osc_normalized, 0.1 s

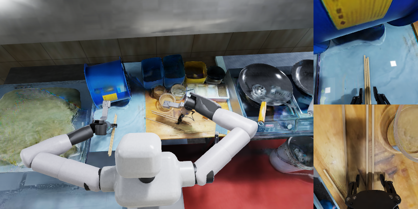R 415 -205 24, 8 16 -98, 91 -41 0, 53. L 391 247 35, 42 -4 -91, -9 -100 0, 29. Camera -137 -46 1193, 50 -1 -87, -5 -100 -2

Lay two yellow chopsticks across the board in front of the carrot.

[-0.002, -0.003, -0.009, 0.000, 0.000, 0.000, -0.52, 0.000, 0.000, 0.000, 0.000, 0.000, 0.000, 0.19]
